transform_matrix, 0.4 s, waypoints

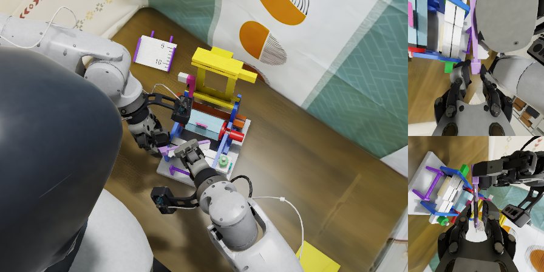R 327 -10 205, 39 75 -54, 18 51 84, 24. L 297 52 179, -17 -52 -84, -79 -44 43, 19. Camera 113 -203 1105, 28 19 -94, 55 -83 0
right matrix: -0.903 0.182 0.389 0.327 0.425 0.512 0.747 -0.010 -0.063 0.839 -0.540 0.205; gripper: 0.024
left matrix: 0.588 -0.792 -0.167 0.297 -0.735 -0.437 -0.518 0.052 0.338 0.427 -0.839 0.179; gripper: 0.019

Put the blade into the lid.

right matrix: -0.903 0.180 0.390 0.336 0.424 0.515 0.745 0.009 -0.067 0.838 -0.541 0.190; gripper: 0.023
left matrix: 0.588 -0.791 -0.167 0.297 -0.735 -0.436 -0.520 0.052 0.338 0.428 -0.838 0.179; gripper: 0.000
